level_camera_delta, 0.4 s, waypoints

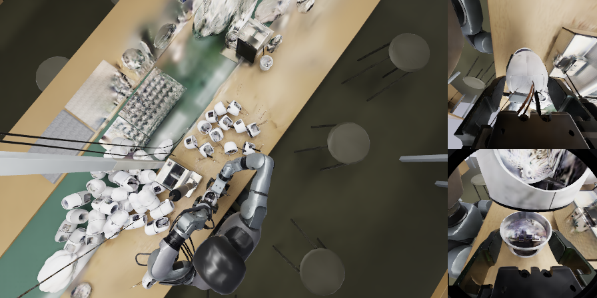R -48 934 -143, -46 50 -73, -84 2 54, 69. L -65 830 -165, 13 97 19, -91 4 41, 67. Camera 997, 0 100 8, 100 0 0

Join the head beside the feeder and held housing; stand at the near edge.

R499498498499502500459 L500500500500500500459
